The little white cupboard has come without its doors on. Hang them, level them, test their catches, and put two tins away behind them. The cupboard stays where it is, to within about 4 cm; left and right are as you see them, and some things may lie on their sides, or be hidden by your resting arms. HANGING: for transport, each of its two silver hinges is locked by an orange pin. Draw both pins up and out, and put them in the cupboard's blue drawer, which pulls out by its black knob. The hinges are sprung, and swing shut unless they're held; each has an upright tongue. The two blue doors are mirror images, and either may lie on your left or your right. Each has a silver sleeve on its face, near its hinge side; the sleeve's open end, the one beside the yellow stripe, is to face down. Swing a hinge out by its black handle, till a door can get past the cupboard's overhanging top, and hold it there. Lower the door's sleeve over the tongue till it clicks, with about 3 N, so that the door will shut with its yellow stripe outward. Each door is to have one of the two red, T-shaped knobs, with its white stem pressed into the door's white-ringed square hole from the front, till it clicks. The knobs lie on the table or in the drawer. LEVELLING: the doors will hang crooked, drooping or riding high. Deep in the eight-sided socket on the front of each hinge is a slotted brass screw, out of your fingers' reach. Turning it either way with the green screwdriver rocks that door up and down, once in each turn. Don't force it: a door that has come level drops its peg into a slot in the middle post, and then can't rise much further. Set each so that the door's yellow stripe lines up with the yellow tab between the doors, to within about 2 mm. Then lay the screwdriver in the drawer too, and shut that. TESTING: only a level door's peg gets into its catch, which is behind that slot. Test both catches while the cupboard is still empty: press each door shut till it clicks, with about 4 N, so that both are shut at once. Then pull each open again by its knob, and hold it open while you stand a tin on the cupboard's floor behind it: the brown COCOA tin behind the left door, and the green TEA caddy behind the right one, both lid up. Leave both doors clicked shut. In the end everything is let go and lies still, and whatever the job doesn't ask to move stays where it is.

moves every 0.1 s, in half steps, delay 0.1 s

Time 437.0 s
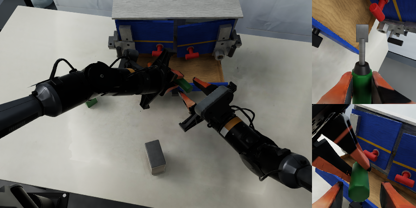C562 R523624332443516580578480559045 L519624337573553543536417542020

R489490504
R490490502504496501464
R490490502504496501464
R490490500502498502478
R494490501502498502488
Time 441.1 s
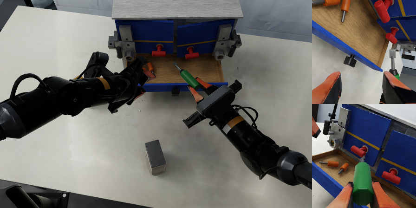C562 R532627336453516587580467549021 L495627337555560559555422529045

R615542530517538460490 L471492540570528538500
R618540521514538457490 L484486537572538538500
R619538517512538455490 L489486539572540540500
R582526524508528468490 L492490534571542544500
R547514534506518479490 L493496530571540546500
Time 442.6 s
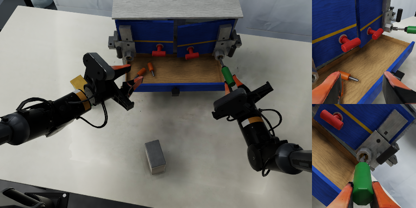C562 R557635345485517598575437522021 L490628344574524563565500424045

L501504496
L502504498
L502504498
L500504498
hold
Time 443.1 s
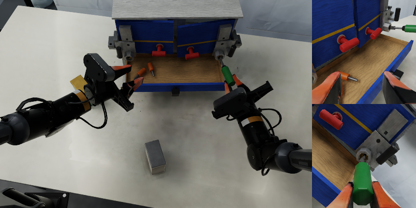C562 R557635345485516598575437522021 L490628343574525563564501424045

hold
hold
hold
R502500502503498483490
R503500506506496468490
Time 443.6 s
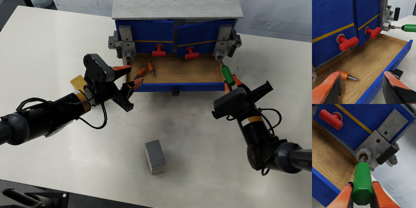C562 R557635345486516598574436522021 L490628343574525562564501423045

R505500507508494456490
R503496508508492454490
R501494506506494468490
R496496503505496483490
R496498501501496494490
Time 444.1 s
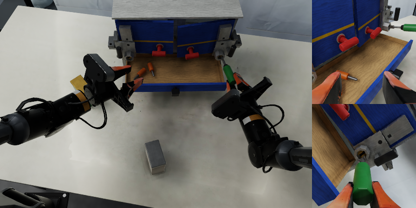C562 R558636347487516598555419521021 L490629343574525563564501423045

R496498499
R496498499
R496500499
hold
hold
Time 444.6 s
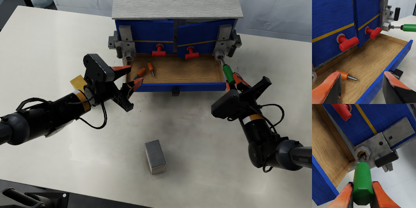C562 R558636347486516598554418521021 L490629343574525563564501423045

hold
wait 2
R496498503
R493498505
R494498509
R494498511
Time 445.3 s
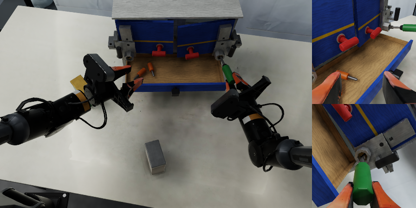C562 R558635347485516598553418521021 L490629343574525563564501423045

R496500509
R497504505
R496504503
R496504501
R496502501
R496502501
hold
R498504502501502514490
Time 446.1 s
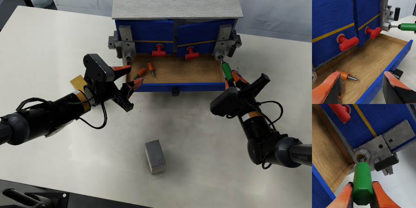C562 R557635348485516598553418522021 L490629343574525563564501423045

R499506504499502531490
R499502504499504537490
R498498502499504537490
R498496500498502533490
R498496500498502533490
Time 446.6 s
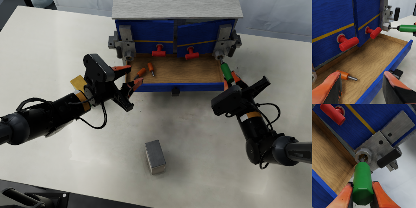C562 R557637349485516598570432521021 L490629343574525563564501423045

R498496498496504533490
R498496498496504533490
R498496500496504533490
R498496500496504533490
R498496500496504533490
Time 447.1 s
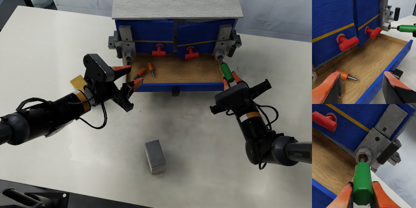C562 R557637349485516598584449521021 L490629343574525563564501423045

R498496500496504533490
R498496500496504533490
R498496500496504533490
R498496500496504533490
R500496500496504531490
